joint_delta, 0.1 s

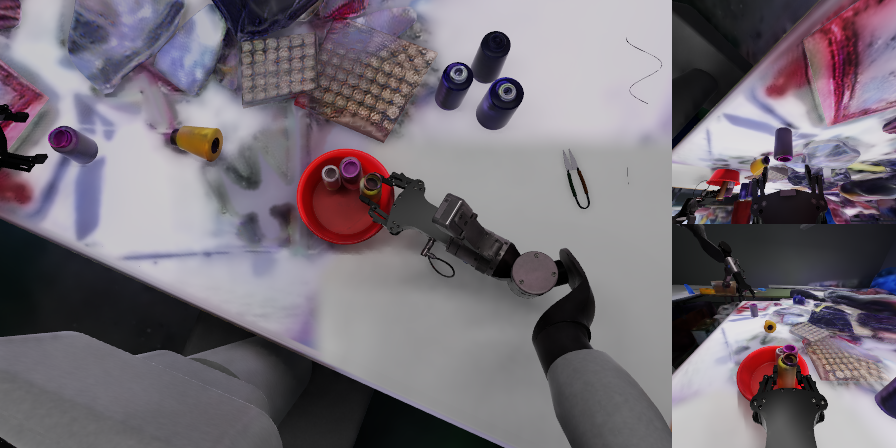R joints 44 47 -97 -65 61 -45 42, 379 -98 81, 18 97 -17, 98 -17 5, 33. L joints -77 113 115 -108 132 -8 34, 255 434 116, 43 -36 -83, 64 77 0, 70. Camera 215 -142 856, 12 11 -99, 37 -93 -5

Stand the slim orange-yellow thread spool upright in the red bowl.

R493489500518502492504484 L500500500500500500500501
